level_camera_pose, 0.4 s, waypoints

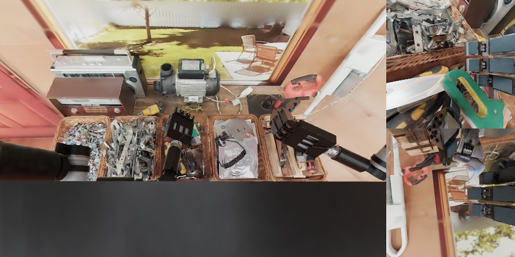R 400 641 364, 41 33 85, 58 63 -52, 48, tips -111 -56 137, -128 -134 130, -86 -133 134, -63 -152 127. L -62 789 347, -40 91 -12, -44 -8 89, 34, tips -113 62 134, -118 124 129, -80 125 128, -54 140 121. Base. Head 0 63. Camera 864, 1 89 45, 100 -1 0
R600660341541533585558563448048t500500500i500500500m500500500r500500500 L485697337460591488456492589034t500500500i500500500m500500500r500500500 B500500500 E500500

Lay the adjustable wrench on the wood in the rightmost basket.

R600664345541541581558557442047t501500500i500500501r501501500 L485698337460591488456492590032i500500501m500500499r499501500 E500499
